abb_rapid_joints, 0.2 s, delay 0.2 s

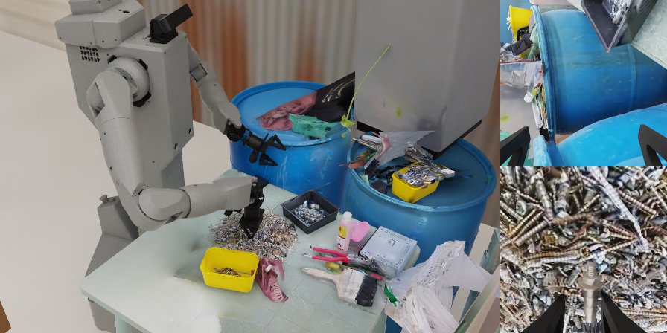R joints -52 -43 89 100 43 24 69, 452 -99 30, 0 0 -100, 1 100 0, 30. L joints -18 55 -28 -125 -46 44 5, 444 252 163, 93 0 -37, -37 1 -93, 89. Camera 949 -1442 1317, -29 77 -56, 94 35 0
T_ROB_R: MoveAbsJ [-51.7,-42.6,89.2,100.1,42.5,24.3,69.3], vmax, fine, tool0;
T_ROB_R: g_MoveTo 29.7;
T_ROB_L: MoveAbsJ [-18.2,55.1,-28.3,-125.4,-45.5,43.7,4.9], vmax, fine, tool0;
T_ROB_L: g_MoveTo 88.8;

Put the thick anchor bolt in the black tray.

T_ROB_R: MoveAbsJ [-51.8,-42.6,89.2,100.3,42.5,24.2,69.5], vmax, fine, tool0;
T_ROB_R: g_MoveTo 6.8;
